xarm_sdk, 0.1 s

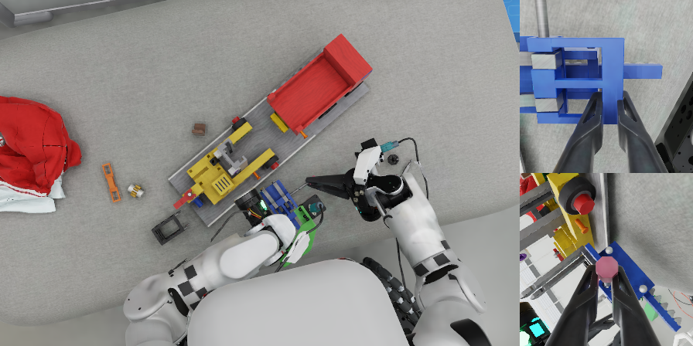R 253 -111 49, 34 80 -49, -54 -26 -80, 9. L 197 -45 50, 18 -31 -93, -92 -38 -5, 10. Camera 204 9 1023, 9 -3 -100, -22 -97 1
right.set_servo_cartesian([253.0, -110.7, 49.2, -121.4, 20.1, -35.0])
right.set_gripper_position(190)
left.set_servo_cartesian([196.8, -45.0, 49.8, -176.8, -20.8, -68.8])
left.set_gripper_position(201)

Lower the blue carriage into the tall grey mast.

right.set_servo_cartesian([251.0, -106.2, 48.2, -121.4, 20.1, -34.8])
right.set_gripper_position(0)
left.set_servo_cartesian([196.8, -45.2, 49.9, -176.8, -20.9, -68.8])
left.set_gripper_position(0)
